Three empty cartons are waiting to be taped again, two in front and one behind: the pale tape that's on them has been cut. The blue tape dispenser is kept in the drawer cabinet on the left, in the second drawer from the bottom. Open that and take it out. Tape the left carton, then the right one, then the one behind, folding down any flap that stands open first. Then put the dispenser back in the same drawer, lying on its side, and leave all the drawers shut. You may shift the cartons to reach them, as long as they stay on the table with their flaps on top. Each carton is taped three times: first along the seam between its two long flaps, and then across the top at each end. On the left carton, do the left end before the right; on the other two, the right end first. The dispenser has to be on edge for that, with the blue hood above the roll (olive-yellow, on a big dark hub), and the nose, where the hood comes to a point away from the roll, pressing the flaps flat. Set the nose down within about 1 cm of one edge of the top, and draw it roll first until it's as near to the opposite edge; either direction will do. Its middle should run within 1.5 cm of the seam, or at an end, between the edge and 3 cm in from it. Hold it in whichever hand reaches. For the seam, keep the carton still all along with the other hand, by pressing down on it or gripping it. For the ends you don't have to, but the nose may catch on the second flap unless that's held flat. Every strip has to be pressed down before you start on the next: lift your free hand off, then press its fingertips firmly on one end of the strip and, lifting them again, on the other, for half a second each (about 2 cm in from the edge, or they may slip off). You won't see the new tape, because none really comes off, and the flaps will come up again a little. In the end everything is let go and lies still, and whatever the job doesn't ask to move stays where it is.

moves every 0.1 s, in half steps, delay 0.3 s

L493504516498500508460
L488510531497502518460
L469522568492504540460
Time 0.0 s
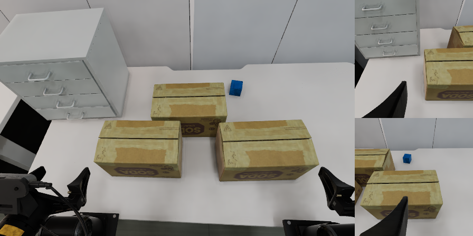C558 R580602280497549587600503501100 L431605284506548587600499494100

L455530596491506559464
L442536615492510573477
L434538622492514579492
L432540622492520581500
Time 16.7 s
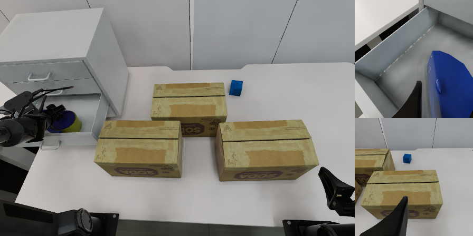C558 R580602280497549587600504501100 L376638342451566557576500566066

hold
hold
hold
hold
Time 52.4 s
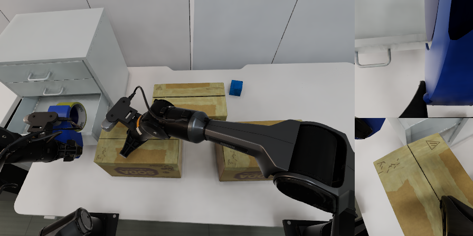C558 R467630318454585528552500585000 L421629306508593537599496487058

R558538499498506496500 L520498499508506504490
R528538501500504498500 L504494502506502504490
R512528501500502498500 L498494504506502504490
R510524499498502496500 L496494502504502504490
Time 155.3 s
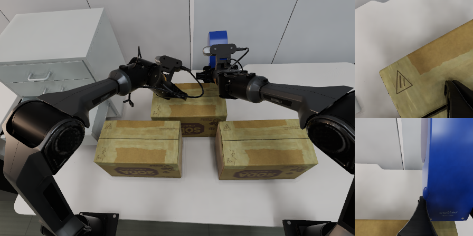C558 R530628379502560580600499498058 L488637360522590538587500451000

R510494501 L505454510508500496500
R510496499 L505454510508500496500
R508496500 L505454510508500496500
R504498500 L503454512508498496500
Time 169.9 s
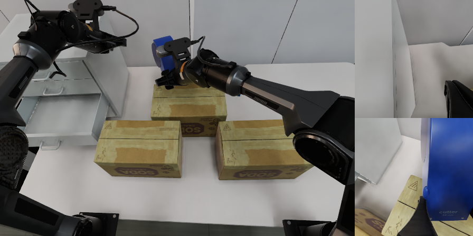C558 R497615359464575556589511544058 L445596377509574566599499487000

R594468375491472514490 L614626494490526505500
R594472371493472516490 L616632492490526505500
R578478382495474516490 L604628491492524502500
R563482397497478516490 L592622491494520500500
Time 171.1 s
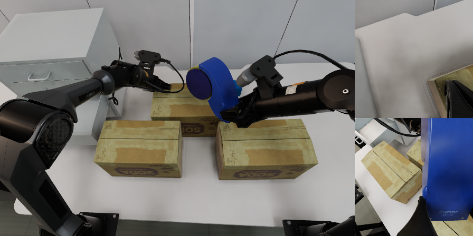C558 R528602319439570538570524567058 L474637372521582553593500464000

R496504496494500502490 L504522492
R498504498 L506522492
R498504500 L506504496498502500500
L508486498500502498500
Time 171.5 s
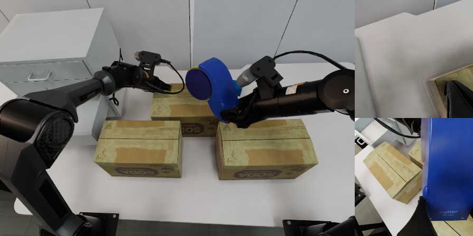C558 R527602319438569537569526567058 L474637372521582553593500464000

L509464478500504500500
L510444457498506500500
L509450411492510502500
L504472374484512507500
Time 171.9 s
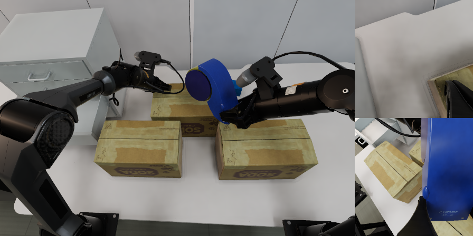C558 R527602318438570536569527567058 L474637372520583553593500463000

L499508370480512507500
L496528386482510507500
L494540426488506505500
L498544458492504502500
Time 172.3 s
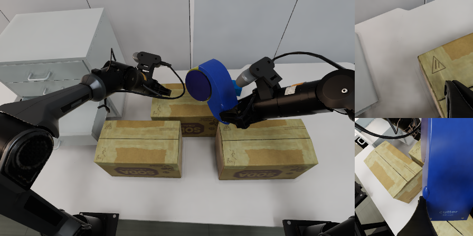C558 R527603319438570536570527566058 L475630358521585548591501459000

L499536480496502500500
L499528490496500500500
L502522492
L501520490
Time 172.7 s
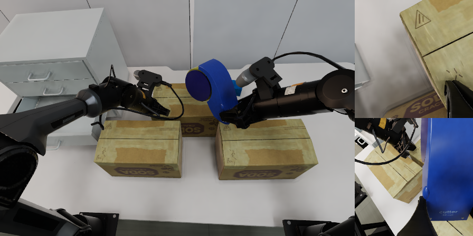C558 R527603319438570536570527566058 L473637345519590540589501455000

L500520492
L502520492
L502516492
L502514492
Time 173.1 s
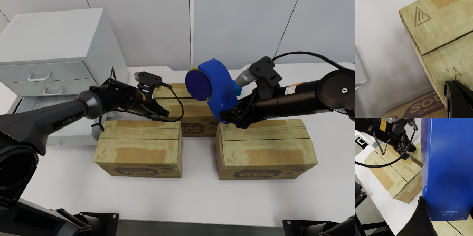C558 R527602319438570536570527566058 L473637345520589540589501455000

L500492498500500498500
L500470502504500498500
L475452511520494493540
L451436521535490486540
R488504497498494500490 L421436512555492487540
R476508495498490500490 L404442499570496492540
R435520485494478496490 L422444470574514506540
R399532475490466497490 L447442449573530516539
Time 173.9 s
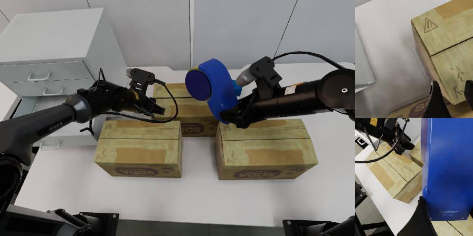C558 R527603319438570536570527567058 L467630346522582553591502460045

R388534470488464495490 L488440430565544527523
R396536469490468495490 L516440421560552533508
R431522478494478498490 L544436420558556533500
R463512486496488498490 L564436417556558529500
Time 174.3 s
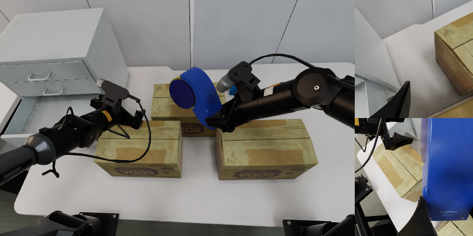C558 R513607316436573523559529575058 L455623339527558577585523453099

R486502495 L578432424557560523500
R494496496 L585432432559560517500
R498498496 L583436444555556509500
R500500496 L578440452552550501500
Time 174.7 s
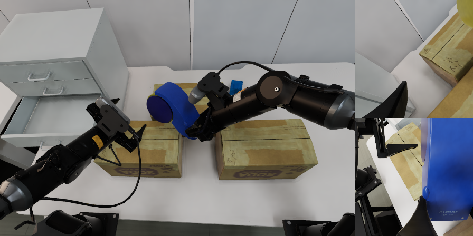C558 R505611313435575514553530580058 L462615327541542581564550441099

R500500494 L554456467536534498500
R500500494 L533470478524522497500
R500500496 L515488489510510497500
L508496494504506498500
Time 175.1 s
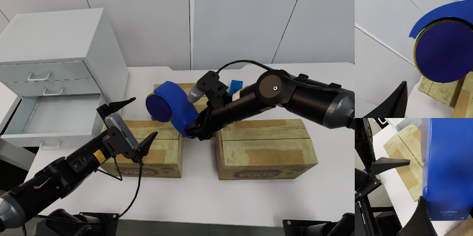C558 R504610314435575514552530580058 L474605319563523575542570443099

L504498498
hold
hold
hold
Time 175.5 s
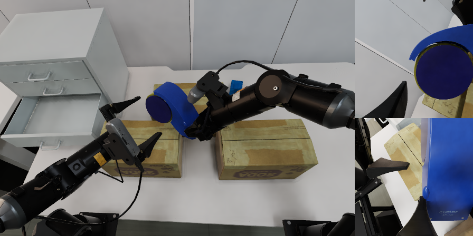C558 R504611313435575514552531580058 L477603317568517571538574446099

hold
hold
hold
hold
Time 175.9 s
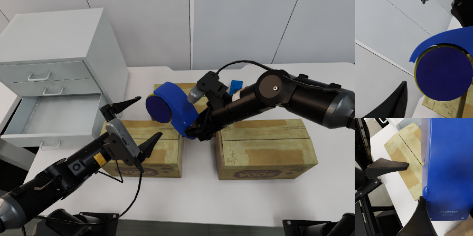C558 R504611313435575514552531580058 L478602317568516571539574446099

hold
L502502504
L506504508
L511504515
L515502523502500498500
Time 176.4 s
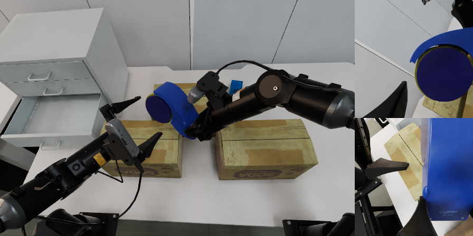C558 R504611313435575514552531580058 L478602317569516571539574446099

L521498527
L525492529
L528492531
L528494531
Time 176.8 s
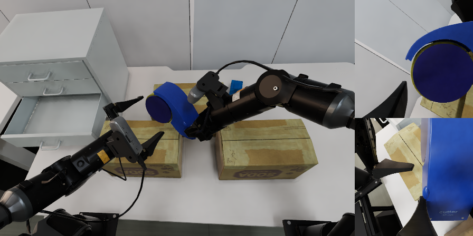C558 R504611313435575514552530580058 L479605320568517571539573444099

L525492527
L523492523
L517492517
L513492511
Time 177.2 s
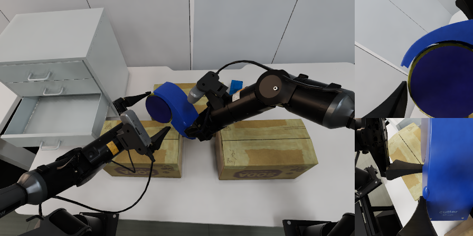C558 R504611313435575514552530580058 L483606324569518571539573444099

L508490508
L506490504
L504490504504500500460
L504490504504500500460
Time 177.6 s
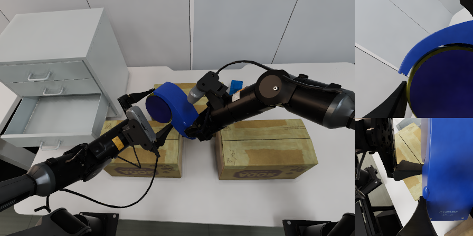C558 R504611313435575514552530580058 L485606326568518571539573444099

R498496502 L506492502504500500460
R498496502 L506492502504500500460
R498496502 L506494500504502500460
L504494500
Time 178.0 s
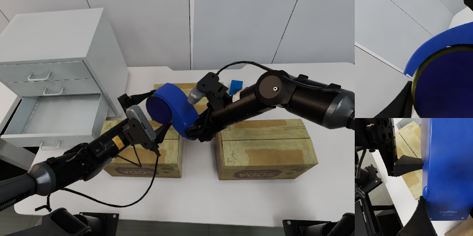C558 R505611313435575513552531580058 L485606326568517571540573445087

L504496500
L504496500
L502496500
L502496500
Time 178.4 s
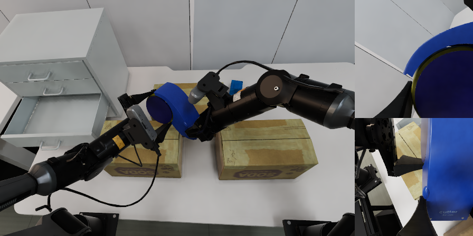C558 R505611313435575514552530580058 L485606326568517572540573445087

L502496500
hold
hold
hold
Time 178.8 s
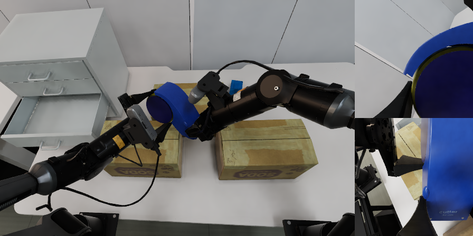C558 R505611313435575514552530580058 L485605327568516572540573445087

hold
R498500498500500502524
R498502498500500502524 L502496498
R498502498500500500520 L502496498
R510508505 L494496502
R518504507 L492498504498496496490
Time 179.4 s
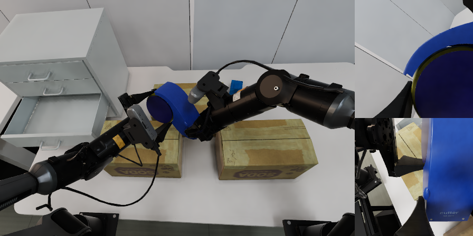C558 R504610313435574514551531580069 L486605326569516571539574445087

R520498505 L492498504498496496490
R536480498 L490498505498494498490
R550466491 L490500505496494498490
R579458486502508494500 L464508510494484502490
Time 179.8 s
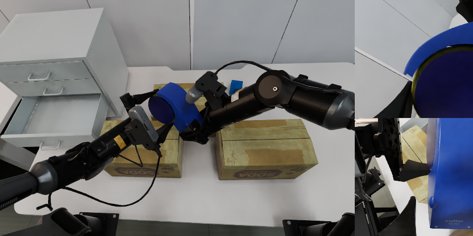C558 R503609312433573514551532580081 L487605326570516570538575446087

R601458481504518492500 L441516513492476508490
R631470477509534490500 L395532517489460519490
R653484470511548487500 L361548521483448525490
R667494467515558485500 L339554522475440529490
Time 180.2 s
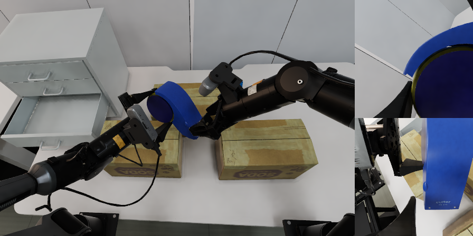C558 R513600312434572520555529578081 L483604327566516574541575447087

R671496469517564487500 L331552523471440529490
R673498469521568487500 L329538519469442528490
R673498467523570487500 L329524515469444524490
R662498466523570485500 L330502509469446520490
